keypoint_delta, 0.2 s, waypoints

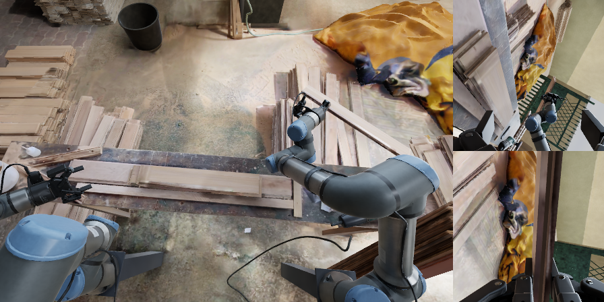R 488 891 604, 67 37 64, 19 -93 33, 16. L -526 799 227, 78 36 51, 3 -84 54, 87. Camera 1013, 0 92 38, 100 0 0

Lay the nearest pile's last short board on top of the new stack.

R395509506494487513486517503 L499500500500494502501502497
